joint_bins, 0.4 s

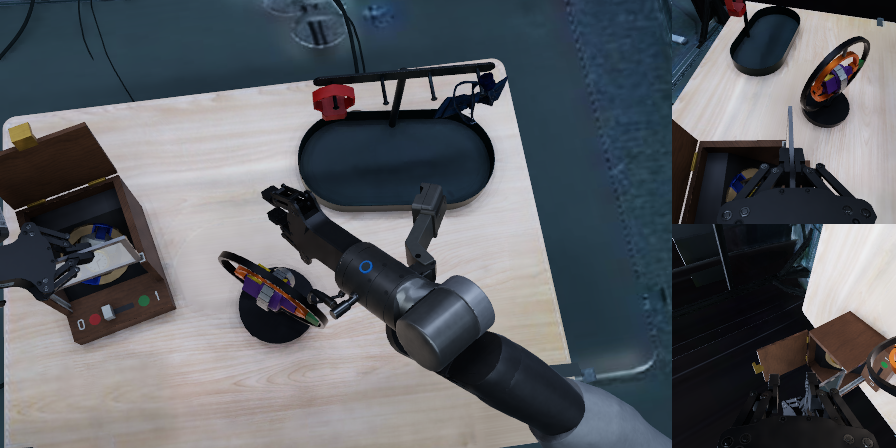R joints 15 23 -40 -131 121 -26 -60, 412 29 286, 69 57 -46, -50 -9 -86, 25. L joints -20 73 31 -87 -46 0 -68, 405 262 220, 20 -83 -51, -97 -23 0, 4. Camera 120 -1 1121, 30 -4 -95, -13 -99 0

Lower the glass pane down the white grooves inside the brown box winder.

128 128 128 128 128 128 128 92 127 130 133 131 118 122 129 0
